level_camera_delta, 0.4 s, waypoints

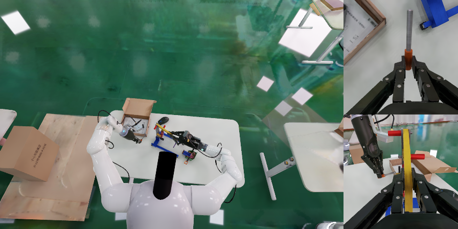R -2 1257 608, -89 10 44, 45 0 90, 12. L -242 1407 607, 35 93 10, 62 -15 -77, 12. Camera 1495, 1 85 52, 100 -1 0

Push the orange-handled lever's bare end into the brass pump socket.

R500500499500501501491 L514471490479439462489
